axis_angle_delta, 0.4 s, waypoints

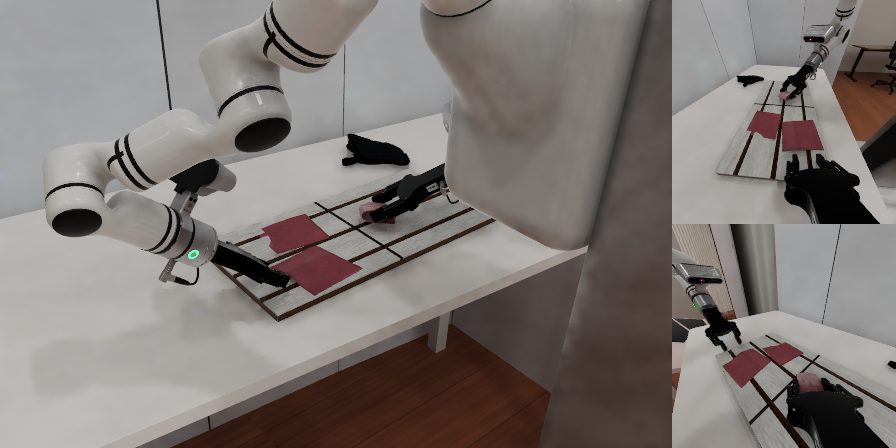R 343 -66 46, 58 62 -53, 73 -68 0, 47. L 287 190 47, 9 -75 -66, -99 -12 0, 40. Camera -374 581 576, 68 -53 -51, -60 -80 1

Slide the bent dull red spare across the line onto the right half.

right position: -5.7 2.4 -0.5; rotation: 0.00 -0.01 -1.00 6.5; gripper: 4.1
left position: 0.0 0.0 0.0; gripper: 3.8
